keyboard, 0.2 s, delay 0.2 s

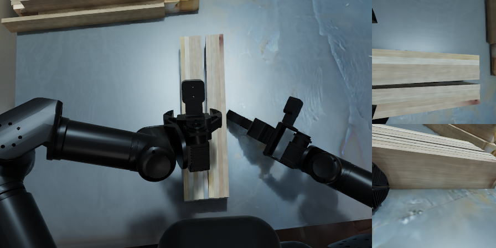R 136 994 303, -68 47 56, 57 82 2, 0. L 15 871 273, -3 82 57, 100 0 5, 94. Camera 1012, 0 96 27, 100 0 0

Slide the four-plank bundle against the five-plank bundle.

R> a6
